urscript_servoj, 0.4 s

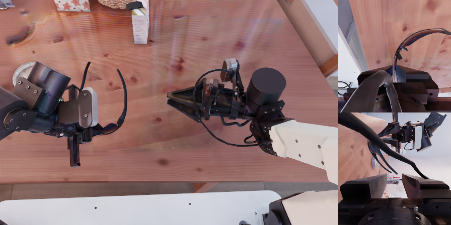R joints 16 83 23 52 -64 81, 251 -67 188, 17 98 -11, 3 10 99, 29. L joints -33 76 48 -38 21 49, 213 93 111, 9 -54 -84, 100 8 5, 7. Camera -2 -2 725, 38 -10 -92, -5 -100 8
servoj([0.2774, 1.4487, 0.3981, 0.9012, -1.1179, 1.4068]) # right
rq_move(171) # right
servoj([-0.5731, 1.3266, 0.8329, -0.6556, 0.3707, 0.8584]) # left
rq_move(235) # left

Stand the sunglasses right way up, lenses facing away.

servoj([0.2846, 1.4655, 0.4194, 0.8839, -1.1488, 1.3864]) # right
rq_move(168) # right
servoj([-0.5576, 1.2174, 0.7038, -0.3985, 0.5237, 1.0057]) # left
rq_move(255) # left
